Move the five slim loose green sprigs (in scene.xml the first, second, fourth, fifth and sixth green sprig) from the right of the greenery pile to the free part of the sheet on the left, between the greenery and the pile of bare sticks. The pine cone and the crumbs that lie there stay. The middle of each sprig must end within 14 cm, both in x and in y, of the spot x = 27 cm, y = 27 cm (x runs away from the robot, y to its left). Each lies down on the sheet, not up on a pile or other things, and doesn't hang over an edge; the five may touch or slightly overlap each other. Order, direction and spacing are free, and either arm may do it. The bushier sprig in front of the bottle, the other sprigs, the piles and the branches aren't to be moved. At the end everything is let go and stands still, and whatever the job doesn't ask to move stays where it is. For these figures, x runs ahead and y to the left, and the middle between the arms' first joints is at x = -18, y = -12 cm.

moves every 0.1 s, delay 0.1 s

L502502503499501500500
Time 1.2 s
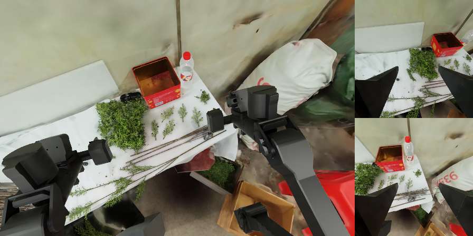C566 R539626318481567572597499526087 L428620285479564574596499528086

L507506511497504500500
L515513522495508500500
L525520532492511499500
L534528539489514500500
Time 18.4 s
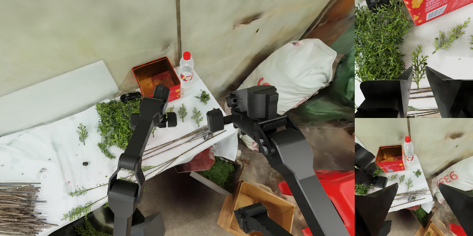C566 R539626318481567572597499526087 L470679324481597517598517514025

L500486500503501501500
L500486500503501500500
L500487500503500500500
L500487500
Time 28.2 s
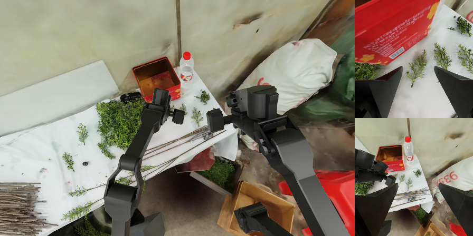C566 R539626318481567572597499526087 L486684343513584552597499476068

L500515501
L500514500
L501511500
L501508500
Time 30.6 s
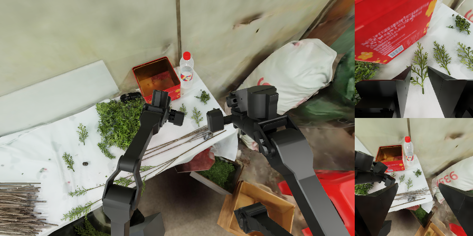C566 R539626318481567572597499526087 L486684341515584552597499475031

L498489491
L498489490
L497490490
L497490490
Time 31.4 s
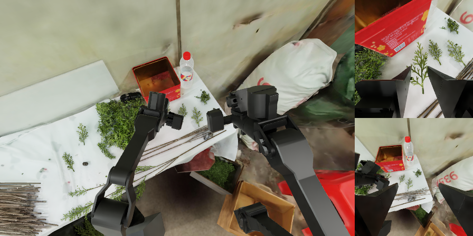C566 R539626318481567572597499526087 L484675334515584553597499475031

L498489490
L498489490
L498490489
L499493494
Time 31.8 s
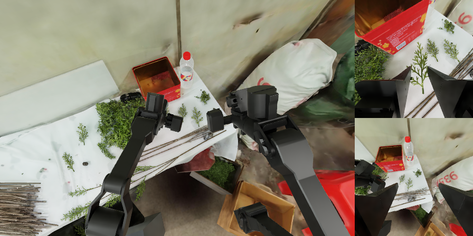C566 R539626318481567572597499526087 L483671330515584553597499475031

L500497498
hold
hold
L495500501500499500500
L479500501500496500500
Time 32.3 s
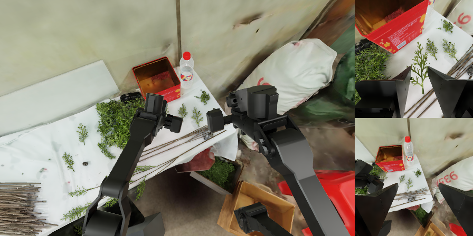C566 R539626318481567572597499526087 L483670329515584553597499475031

L457502501500491500500
L435503499500487500500
L418504494500483500500
L405504486500481500500
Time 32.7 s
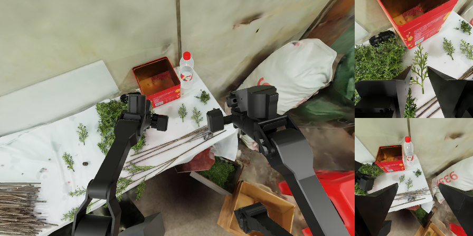C566 R539626318481567572597499526087 L463671328507584554599499489031

L396505477500478500500
L392506465500476500500
L394507453500475500500
L399507442500475500500
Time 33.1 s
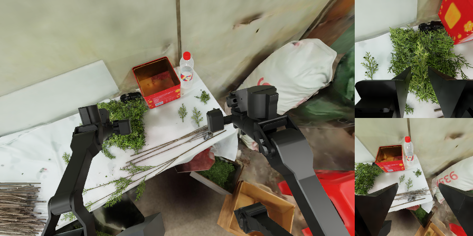C566 R539626318481567572597499526087 L422673317490584553598499520031

L407507434500475500500
L418507430500476500500
L431508428500477500500
L444507430500479500500
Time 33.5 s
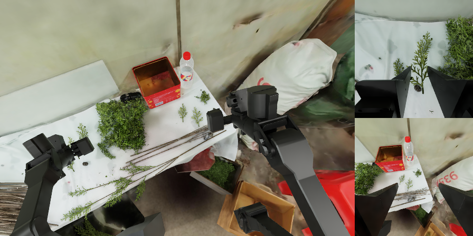C566 R539626318481567572597499526087 L386675290472584547585499552031

L457507436500482500500
L469505446500486500500
L479504459500489500500
L489502476500493500500
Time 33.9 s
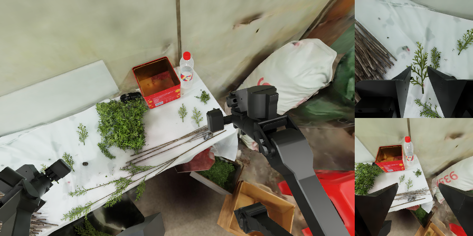C566 R539626318481567572597499526087 L370678265462584539570499571031

L496501491
hold
hold
hold
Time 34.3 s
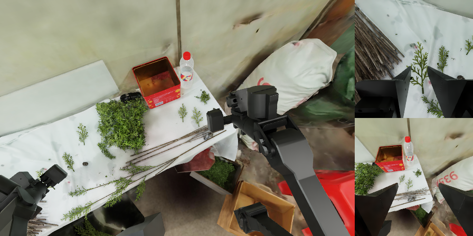C566 R539626318481567572597499526087 L368678261460584537568499574031

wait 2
L500505500
L500509501
L500512500
L500512500
L500512500
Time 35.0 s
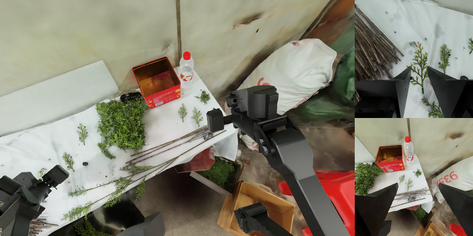C566 R539626318481567572597499526087 L369681261460584537568499574031

L500513500
L500512500
L500511500
L500512500
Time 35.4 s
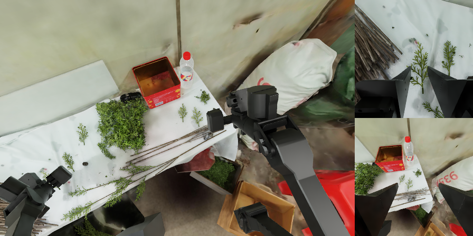C566 R539626318481567572597499526087 L369686261460584537568499574031

L500513500
L500510501
L500508500
L499504500500501500515
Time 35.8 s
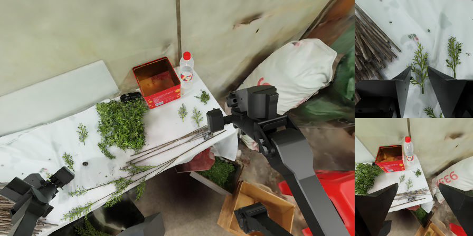C566 R539626318481567572597499526087 L369690261460584537568499574031

L500502500500500500515
L500497500500500500509
L500494500
L500490500
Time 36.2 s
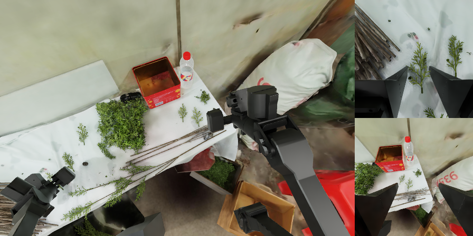C566 R539626318481567572597499526087 L369691261461584537568499573046

L499488500
L501487500500500500507
L502487499500500500507
L503488497
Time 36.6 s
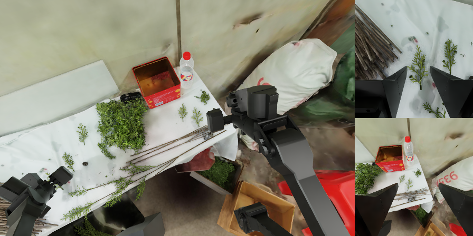C566 R539626318481567572597499526087 L369686261461584537568499574051

L504489496
L506490496
L507490495
L507492494
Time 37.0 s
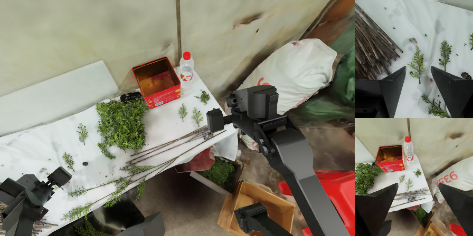C566 R539626318481567572597499526087 L371682260461584537568499574053

L507492494
L507492495
L508491495
L505495497
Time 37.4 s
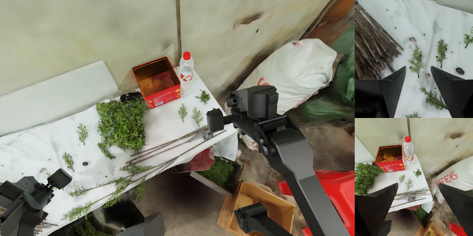C566 R539626318481567572597499526087 L374679257460584537568499574053

L502498499
hold
hold
L501500503
L503498514500503500500
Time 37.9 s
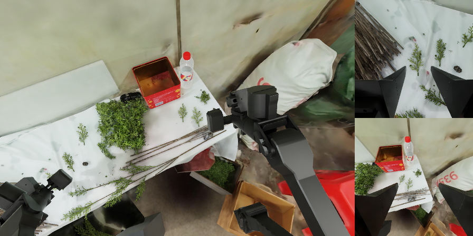C566 R539626318481567572597499526087 L375678257461584537568499574053

L505495529500506500500
L510493544500508500500
L518492556500509500500
L526491567500511500500
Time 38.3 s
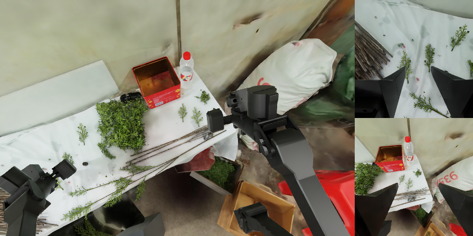C566 R539626318481567572597499526087 L378676270464584541574499567053

L537491575500513500500
L550492581500514499500
L563492582500515500500
L578494581500516500500
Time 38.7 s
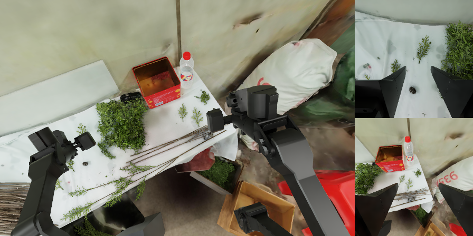C566 R539626318481567572597499526087 L394673301473584546585499553053

L591495576500516500500
L601497567500516500500
L609498556500516500500
L614500544501516500500
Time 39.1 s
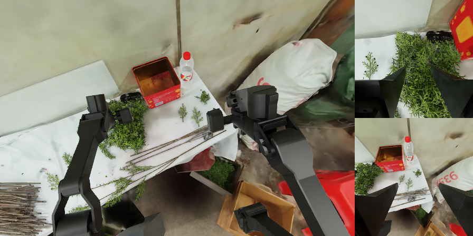C566 R539626318481567572597499526087 L431672330483585551595499532053

L614501531501515500500
L609502519501514500500
L600503509501512500500
L587503501501510500500
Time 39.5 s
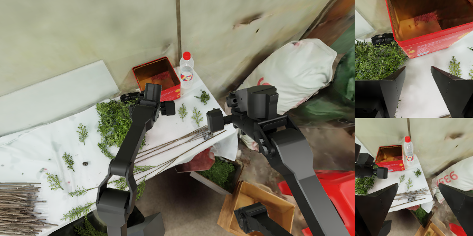C566 R539626318481567572597499526087 L476674342494584554599499512053

L572503497501509500500
L552501495501506500500
L530501496500503500500
L511501499
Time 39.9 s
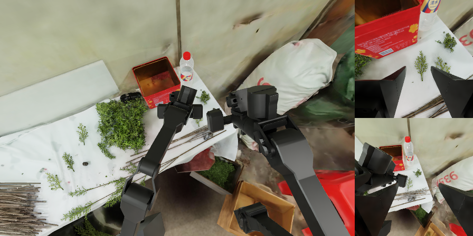C566 R539626318481567572597499526087 L502675341500584555600500501053

hold
hold
hold
hold
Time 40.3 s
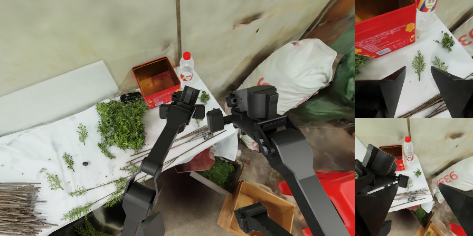C566 R539626318481567572597499526087 L503675341500584555600500501053

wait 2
L501505502
L502510505
L502513506
L502513506
L502512507
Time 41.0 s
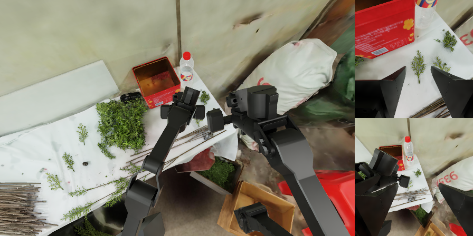C566 R539626318481567572597499526087 L504679343500584555600500501053

L503512507
L503513505
L502513504
L501513503
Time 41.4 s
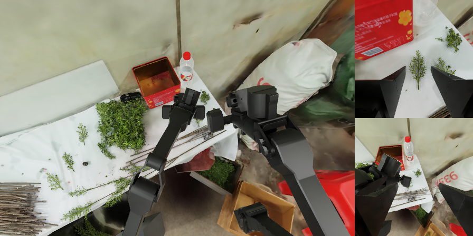C566 R539626318481567571597499526087 L505684345500584555600500501053

L501514502
L501513501
L500510501
L500507500
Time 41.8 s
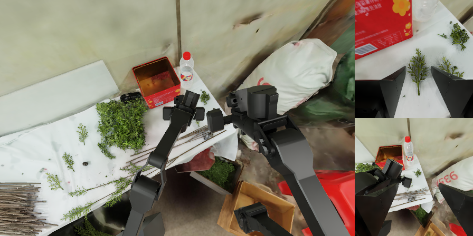C566 R539626318481567571597499526087 L505689346500584555600500501053

L500505500
L500503500500500500495
L500501500500500500495
L500501499500500500492
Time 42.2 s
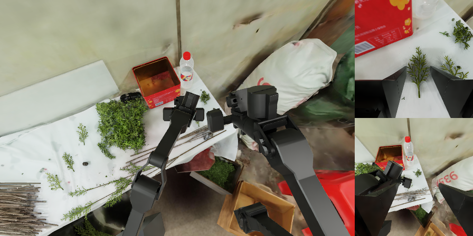C566 R539626318481567571597499526087 L505691346500584555600500501048

L500501500500500500492
L500500500500500500495
L500500500500500500492
L500500500500500500492
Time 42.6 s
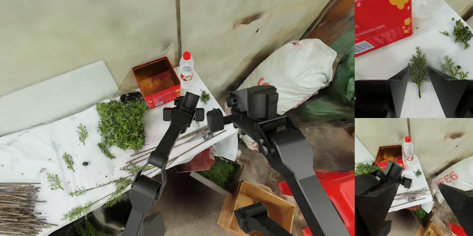C566 R539626318481567571597499526087 L505691346500584555600500501036

L500500500500500500492
L500497500500500500492
L500494499500500500495
L500490499500500500492
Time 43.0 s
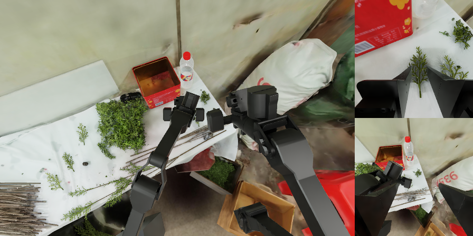C566 R539626318481567571597499526087 L505691346500584554600500501029

L500486500501500500495
L499486498500500500495
L498486497500500500506
L499487494
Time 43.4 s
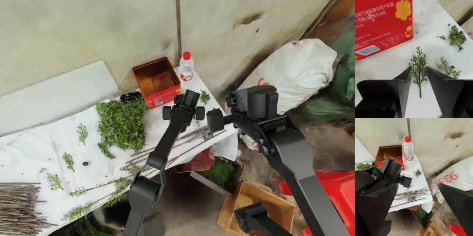C566 R539626318481567571597499526087 L505686345500584555600500501029

L498487493
L497489492
L497490492
L497491491
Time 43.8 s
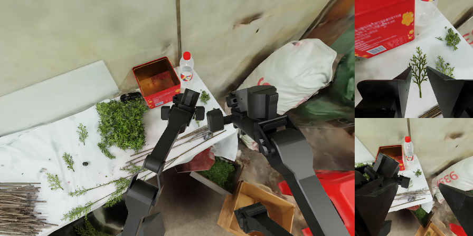C566 R539626318481567571597499526087 L504681342500584555600500501029

L498489491
L497489491
L497489491
L496490491
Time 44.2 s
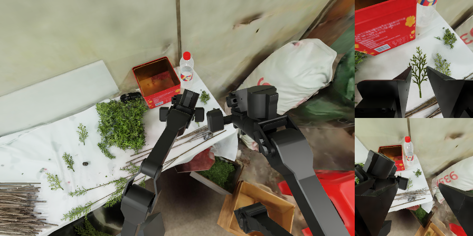C566 R539626318481567571597499526087 L503677339500584555600500501029

L497490491
L497490491
L498490491
L497490491
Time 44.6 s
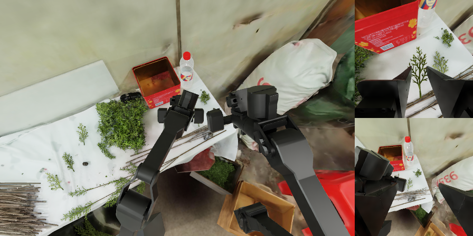C566 R539626318481567571597499526087 L501673335500584555600500501029

L496489492
L496490491
L497489491
L497490491
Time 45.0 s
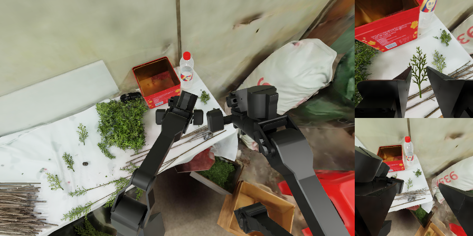C566 R539626318481567571597499526087 L500669332500584555600500501029

L498490491
L497490491
L496490491
L497490491
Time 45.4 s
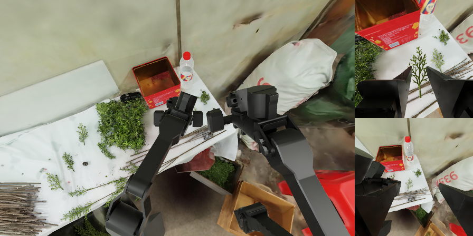C566 R539626318481567571597499526087 L499665328500584555600500501029

L497490491
L497490491
L497490491
L496489492
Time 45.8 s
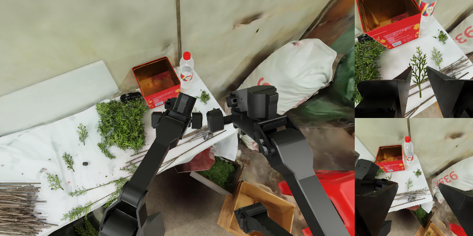C566 R539626318481567571597499526087 L498661325500584555600500501029

L497490491
L498494494
L499499498
hold
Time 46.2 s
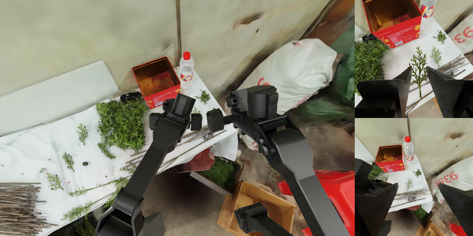C566 R539626318481567571597499526087 L497658322500584555600500501029

hold
L495501503500499500500
L480504509499497500500
L458508516499495500500
L437512521499492500500
L419516521499490500500
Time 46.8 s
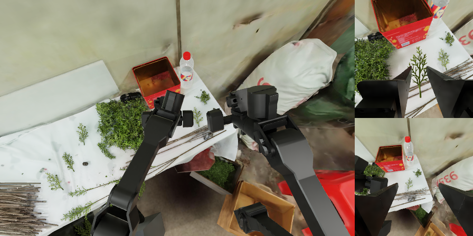C566 R539626318481567571597499526087 L486660326497584554600499506029

L404519518499489500500
L392521511499488500500
L383522502500487500500
L380522491500486500500
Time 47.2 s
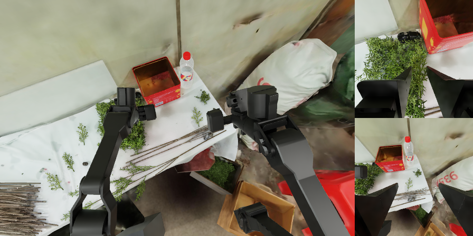C566 R539626318481567571597499526087 L446667331489585552597499522029

L382521480500486500500
L389520470500487500500
L400518463501488501500
L415516461501490501500
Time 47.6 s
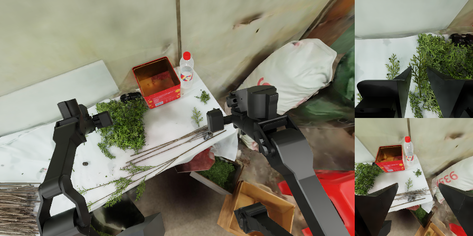C566 R539626318481567571597499526087 L400675321479585549591499541029

L431513463501492501500
L450509470501494500500
L472505482500497500500
L490501493
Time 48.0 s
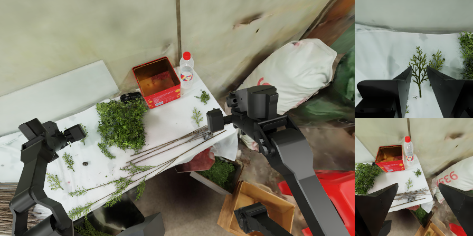C566 R539626318481567571597499526087 L374680307473584547586499551029

hold
hold
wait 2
L500504500
L499509500
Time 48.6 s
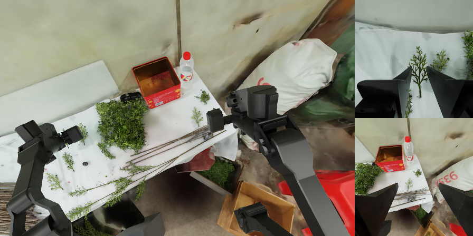C566 R539626318481567571597499526087 L373681307473584547586499551029

L500512500
L500513500
L500512500
L500512500
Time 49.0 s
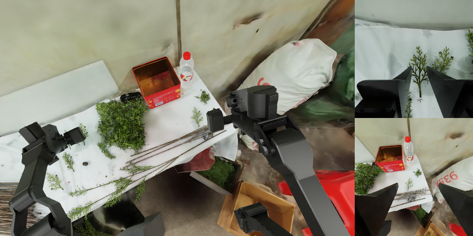C566 R539626318481567571597499526087 L373685307473584547586499551029

L500512500
L500513500
R505496500 L500510500
R509493500 L500508500
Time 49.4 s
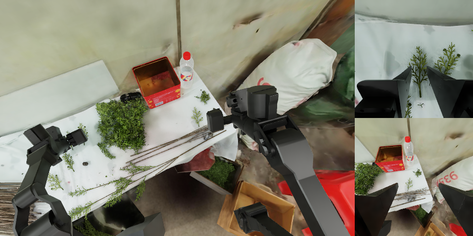C566 R539626318481567572597499526087 L373689307473584547586499551029

R512491499 L500505500500500500515
R511491499 L500503500500500500515
R511490500 L500499500500500500509
R511489500 L501496499
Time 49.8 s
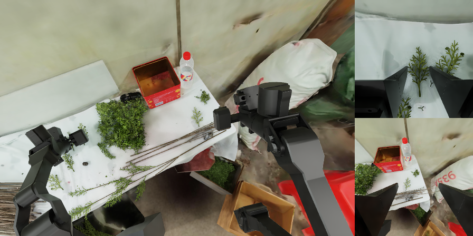C566 R544622318481567571597500525087 L373691307473584547586499551045

R511490500 L500490500
R511490499 L500486500
R511491499 L501485498500500500519
R511491499 L502486497500500500519
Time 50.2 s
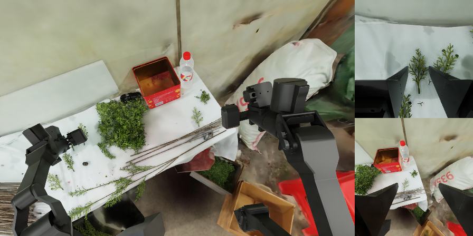C566 R549619318481567572597500525087 L373687306473584547586499551048

R512491500 L503487496500500500509
R511490500 L504487495
R511490500 L505488493
R511490500 L505489493
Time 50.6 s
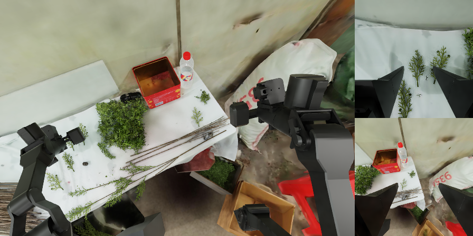C566 R553615318481567572597500525087 L375681305473584547586499551062

R511491500 L505490493
R512491499 L505489493
R512491499 L505489492
R511490500 L505489492
